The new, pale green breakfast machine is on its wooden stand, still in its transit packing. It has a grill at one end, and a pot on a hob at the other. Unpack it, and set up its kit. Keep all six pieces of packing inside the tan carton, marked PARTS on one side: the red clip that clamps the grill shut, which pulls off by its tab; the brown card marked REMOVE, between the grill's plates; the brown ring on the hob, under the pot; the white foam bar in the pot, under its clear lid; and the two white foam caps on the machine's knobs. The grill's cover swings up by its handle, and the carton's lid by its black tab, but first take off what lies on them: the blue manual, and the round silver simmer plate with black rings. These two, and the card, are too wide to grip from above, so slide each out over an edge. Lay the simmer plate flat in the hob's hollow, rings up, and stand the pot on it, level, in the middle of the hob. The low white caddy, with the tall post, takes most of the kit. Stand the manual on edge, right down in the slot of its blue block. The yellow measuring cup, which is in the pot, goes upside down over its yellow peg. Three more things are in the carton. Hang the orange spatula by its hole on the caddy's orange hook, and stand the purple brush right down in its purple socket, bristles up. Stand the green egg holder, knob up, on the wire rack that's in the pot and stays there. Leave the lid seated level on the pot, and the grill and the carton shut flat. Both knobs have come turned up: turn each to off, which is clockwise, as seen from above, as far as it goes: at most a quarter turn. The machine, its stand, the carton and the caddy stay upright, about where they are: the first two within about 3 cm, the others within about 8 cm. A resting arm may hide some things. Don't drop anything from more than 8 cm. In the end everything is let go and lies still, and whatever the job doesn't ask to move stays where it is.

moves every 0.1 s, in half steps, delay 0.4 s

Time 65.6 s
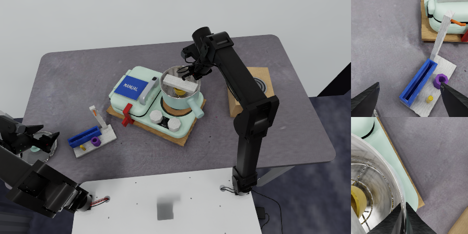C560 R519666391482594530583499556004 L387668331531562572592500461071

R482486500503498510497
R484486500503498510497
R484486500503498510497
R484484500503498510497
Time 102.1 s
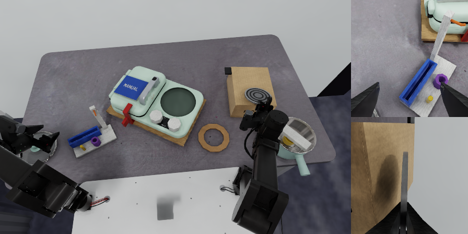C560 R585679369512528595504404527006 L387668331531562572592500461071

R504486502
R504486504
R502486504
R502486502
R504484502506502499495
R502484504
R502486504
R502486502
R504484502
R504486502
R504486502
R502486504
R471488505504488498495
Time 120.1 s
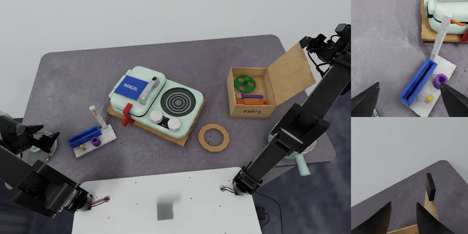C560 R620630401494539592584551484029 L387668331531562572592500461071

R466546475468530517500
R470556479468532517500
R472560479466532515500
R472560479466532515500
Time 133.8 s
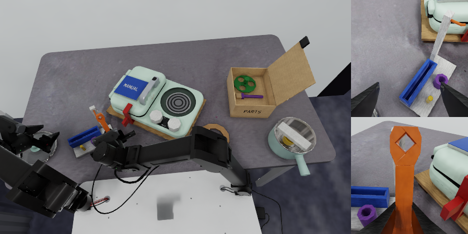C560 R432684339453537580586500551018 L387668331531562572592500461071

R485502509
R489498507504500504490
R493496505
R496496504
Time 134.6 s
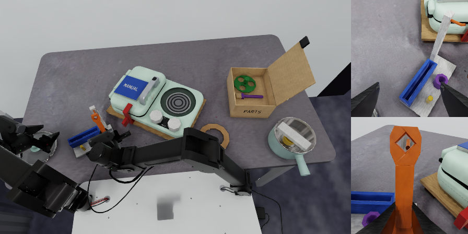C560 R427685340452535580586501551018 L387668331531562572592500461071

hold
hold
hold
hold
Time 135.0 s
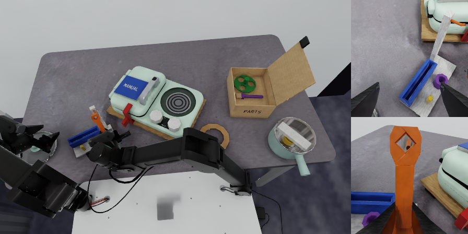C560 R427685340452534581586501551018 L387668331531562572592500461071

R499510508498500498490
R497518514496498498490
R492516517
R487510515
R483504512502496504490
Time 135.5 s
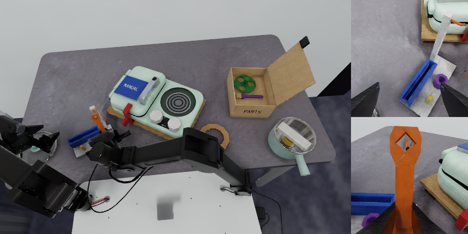C560 R427685340452534581586501551018 L387668331531562572592500461071

R485502513505496507490
R485502513507498507490
R487504511509498507490
R487504513513498507490
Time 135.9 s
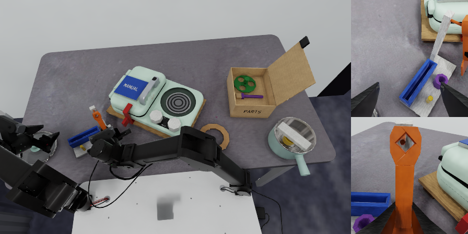C560 R426688344452535580586500551018 L387668331531562572592500461071

R486500517517500510490
R486498521517500512490
R488498521519500512490
R491496513511500509490
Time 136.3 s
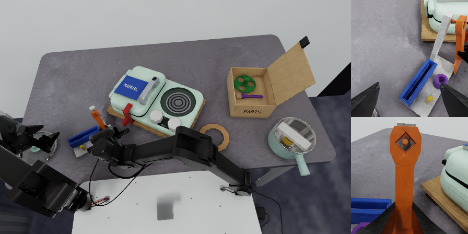C560 R424690347450528582586501552018 L387668331531562572592500461071

R496494504506498505490
R498494498502498502517
R498496496500498500517
R498496496500498500512
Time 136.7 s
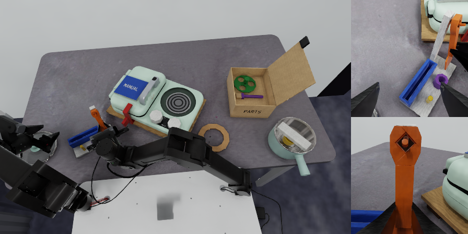C560 R422691350449517585586501551018 L387668331531562572592500461071

R498498496
R506492484
R510486475
R511482473
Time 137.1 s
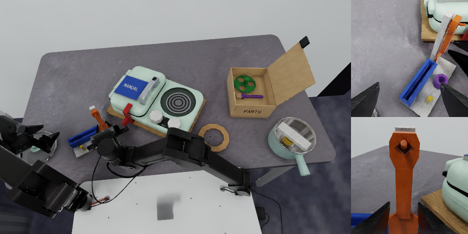C560 R422690350449516585586501551033 L387668331531562572592500461071

R508482479
R508488483
R506488482
R506488484
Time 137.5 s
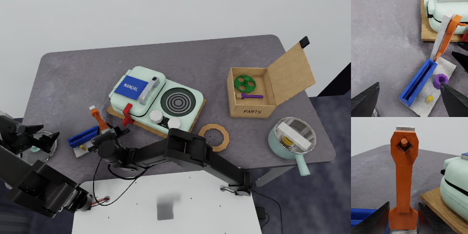C560 R424689347449516585586500552033 L387668331531562572592500461071

R506488484
R506490484
R503492488
R501494494
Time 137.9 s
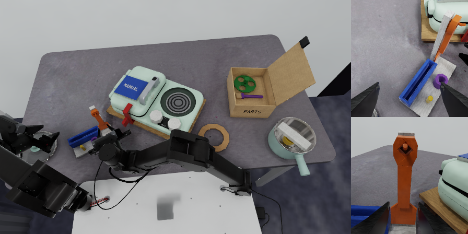C560 R426687345449516585586500552033 L387668331531562572592500461071

R498494496
R498494496
R498496496
R498496496
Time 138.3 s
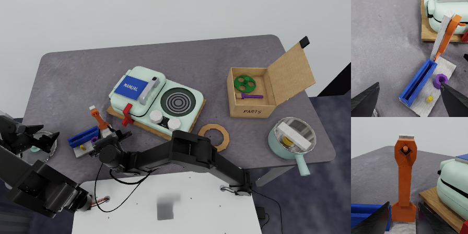C560 R426687343449516585586500552033 L387668331531562572592500461071

R498494496
R498494496
R498494496
R498496496
R498496496
R498498498
hold
R498498498
R524484496501500494500
R553470497503502488500
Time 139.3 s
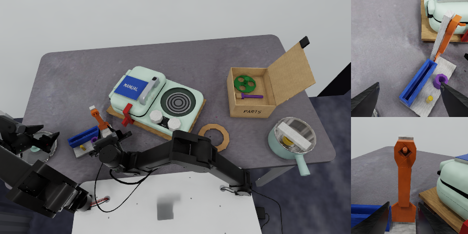C560 R427686343449515585586500552033 L387668331531562572592500461071

R564460498504504484500
R544476500503504488500
R544480500503504486500
R558478500506504482500
R568464501506504482500
R544474500503502488500
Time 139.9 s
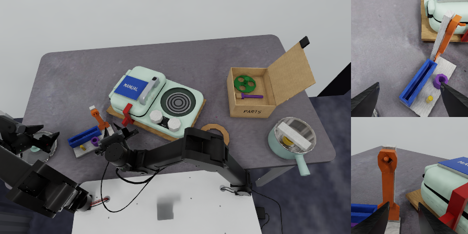C560 R436680343452517586587495550033 L387668331531562572592500461071

R546480502503502486500
R560480504504504482500
R570468505504504480500
R548478503503504486500
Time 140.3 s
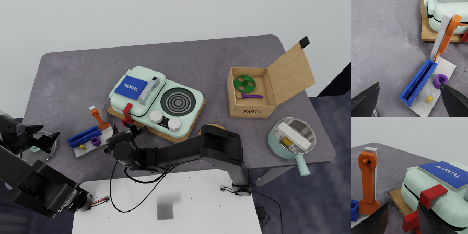C560 R447674343455518588587486547033 L387668331531562572592500461071

R548486505502502484500
R562486508500500480500
R573476511498500480500
R546486506497498486500
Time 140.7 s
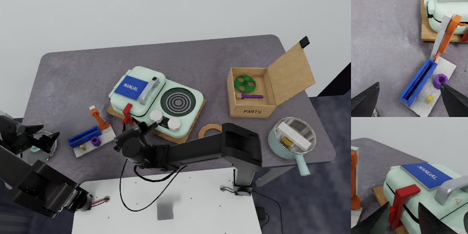C560 R457669343459520589586477545033 L387668331531562572592500461071

R546498506496496484500
R559500512492494479500
R573492517492494477500
R547498509494494483500
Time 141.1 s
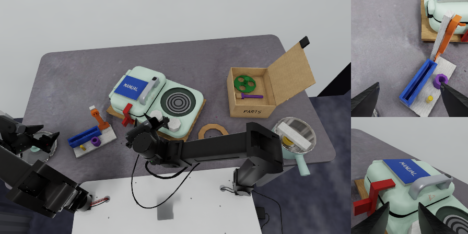C560 R469665345463524590585469544033 L387668331531562572592500461071

R547506511492492483500
R559508516488492481500
R570504521486492479500
R545506510490492483500
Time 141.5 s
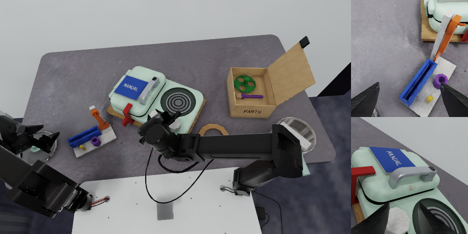C560 R480664348464532588580462547033 L387668331531562572592500461071

R545512510488490481500
R557514517484488480500
R568512523482488478500
R539508510489490485500
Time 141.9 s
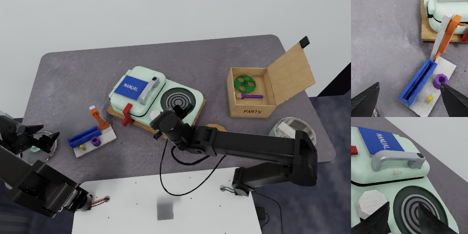C560 R491665352466542584574457552033 L387668331531562572592500461071

R537508512487490485500
R550510519483488484500
R560510522482488482500
R558512522482484480496
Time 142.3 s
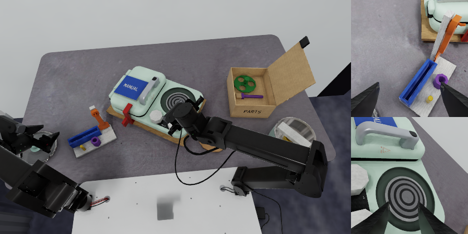C560 R503668356468555577565453560033 L387668331531562572592500461071

R560514522480484480500
R556516519480484480500
R556516519480484480500
R558514522480484482500
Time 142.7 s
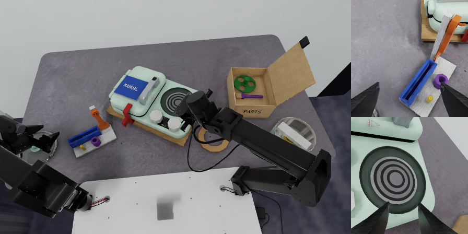C560 R514670361472565570558453566032 L387668331531562572592500461071

R556512519482484482500
R556514519480484482500
R558514522480484482500
R556514519480484482500
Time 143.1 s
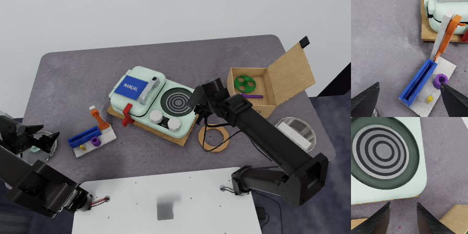C560 R528673367479579558547456577030 L387668331531562572592500461071

R556514519480484482500
R558514520480484482500
R556514519479486484500
R556512519479486484500
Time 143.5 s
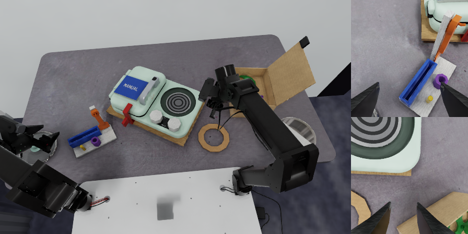C560 R539676372485587548538460584030 L387668331531562572592500461071

R560514522480486482500
R558514520480486482500
R560514520480488482500
R562514520478488482500
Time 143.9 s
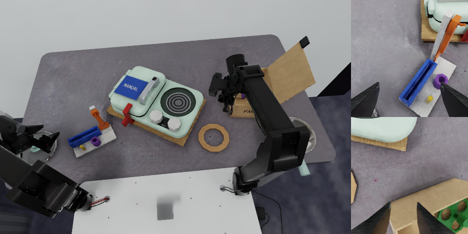C560 R551679378494593536528467590030 L387668331531562572592500461071

R563514518478488482500
R561514518478488482500
R561512518478488482500
R557512515479488484500
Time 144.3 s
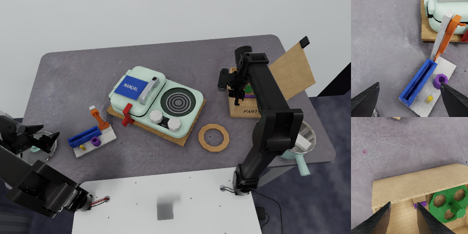C560 R564682384505597524519476595030 L387668331531562572592500461071

R536510505485492491500
R528508505487494493495
R526506506487494493495
R528508505487494493500
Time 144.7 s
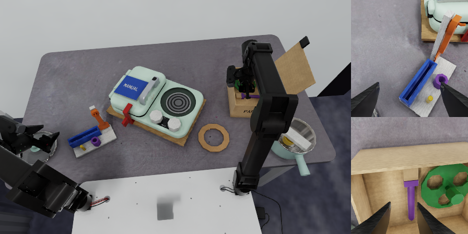C560 R577684389517598512510486599030 L387668331531562572592500461071

R522506500488494495500
R516506500490496497500
R512506499492496499500
R510506499492496499500
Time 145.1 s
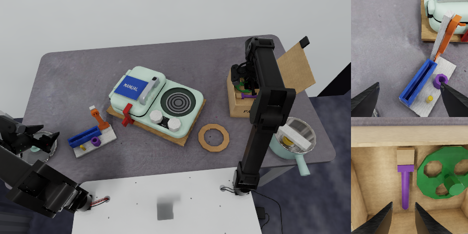C560 R582685391522597507507491599026 L387668331531562572592500461071

R510504501492496497500
R510504501492498497500
R508504497492498499500
R505504494494498501500
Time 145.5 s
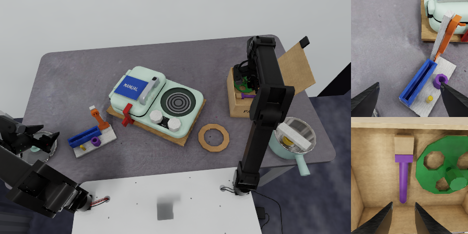C560 R586686393525597505505494600026 L387668331531562572592500461071

R499504494494498501500
R497504494
R495504493
R495502493
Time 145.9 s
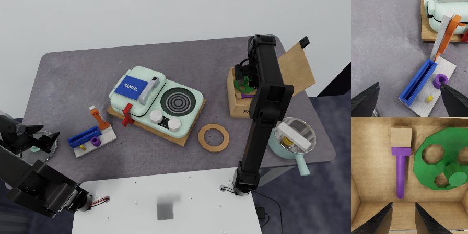C560 R588686394527596503504496600026 L387668331531562572592500461071

R495502493
R495502493
R495504493
R495504493
R494504495
R494504495
R494504495
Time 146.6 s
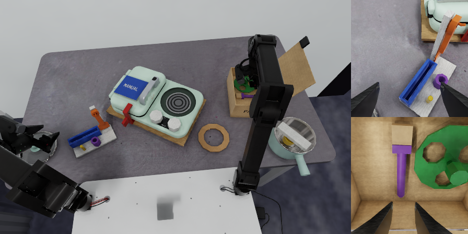C560 R588686393528596502504497600026 L387668331531562572592500461071

R494504495
R496534496498502504500
R499562494
R502574498502504502500
R506546505506504501500
R503536508506504501500
R501542506
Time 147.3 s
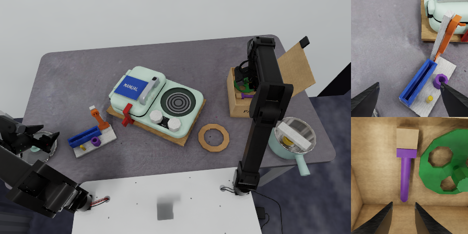C560 R587693391527596498504501600026 L387668331531562572592500461071

R500530504504502502480
R500512504502502502480
R500500504502502502491
R500500502502502502492
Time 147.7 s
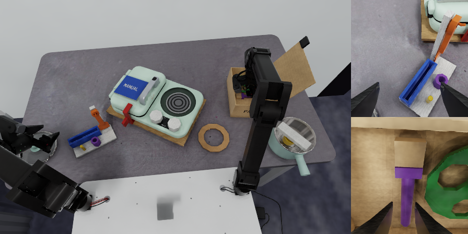C560 R588703392527596500505499600020 L387668331531562572592500461071

R500500502502502500492
hold
R500460500
R500420500504502500490
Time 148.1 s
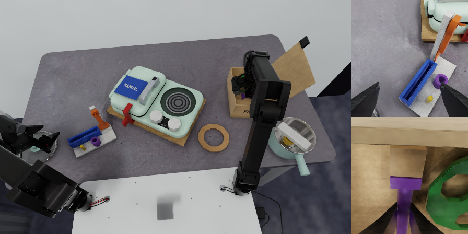C560 R588704392527596500505499600014 L387668331531562572592500461071

R500394498506502501490
R499390494506502501490
R499434490
R499478490
R501498494
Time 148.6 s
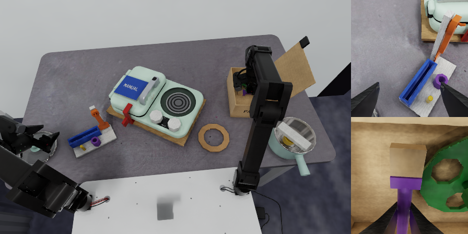C560 R588693393527596503505496600014 L387668331531562572592500461071

hold
hold
hold
hold
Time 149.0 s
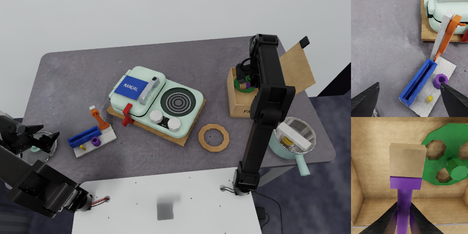C560 R588684392527596504505495600014 L387668331531562572592500461071

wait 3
R473494487508502505490
R446486477515506511490
R428478473523506516490
R451486485519506512490
R453488485517506512490
R442488480519506512490
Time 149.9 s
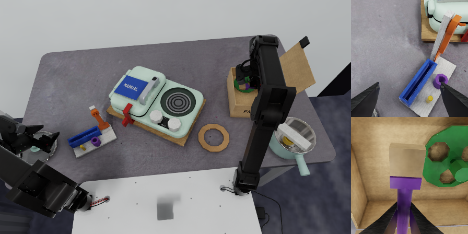C560 R584684389524597506507492599014 L387668331531562572592500461071

R428480475523506516490
R451484487517506512490
R453486485517506512490
R442486478519506514490
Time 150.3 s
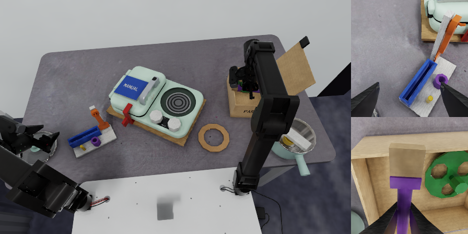C560 R573681384517597516512482598014 L387668331531562572592500461071

R428478475525506516490
R451482487519506512490
R451484487517508512490
R442484480521508514490
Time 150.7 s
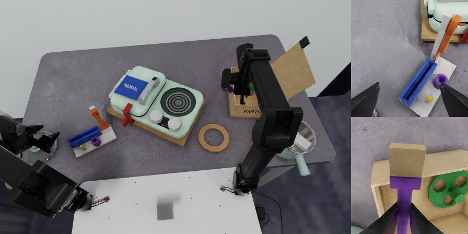C560 R563678379510596525516473595014 L387668331531562572592500461071

R432478475525508516490
R455480488519508512490
R455482488517508512490
R446480481521508514490
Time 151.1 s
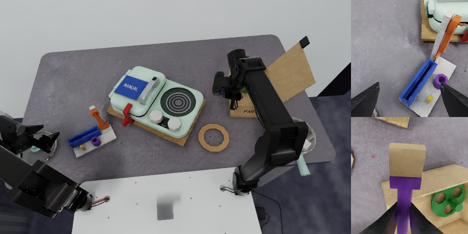C560 R552675374503594535522465591014 L387668331531562572592500461071

R434474476525510516490
R455480490519510512490
R457482490519510512490
R445478483523510514490
